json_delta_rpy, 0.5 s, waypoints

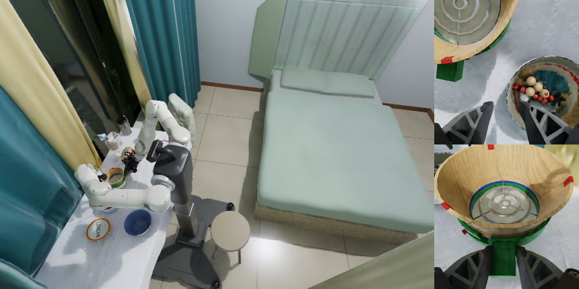R 431 -119 73, 54 49 -68, 67 -74 -1, 24. L 519 65 109, 0 -2 -100, -80 60 -1, 29. Camera -374 658 1519, 10 -62 -78, -99 -16 0

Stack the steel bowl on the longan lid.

{"right": {"position": {"x": -0.2, "y": 0.1, "z": 0.0}, "grip": 0.00}, "left": {"position": {"x": 6.3, "y": 7.8, "z": -13.0}, "rotation": {"roll": 2.3, "pitch": 1.3, "yaw": 6.8}, "grip": 0.36}}
